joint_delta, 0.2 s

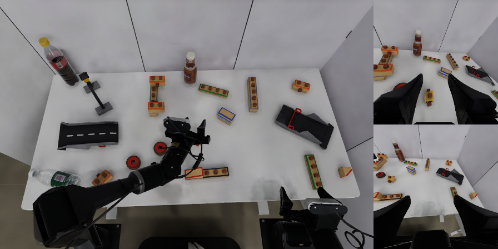R joints -2 -1 -29 -2 64 -1, 103 -313 182, 87 -5 -50, -4 -100 3, 100. L joints -58 94 -57 -77 -33 44, 337 -22 164, 83 -40 -38, -31 -91 28, 55. Camera 2 13 852, 43 -1 -90, -2 -100 0

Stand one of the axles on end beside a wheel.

L454573471427418540499
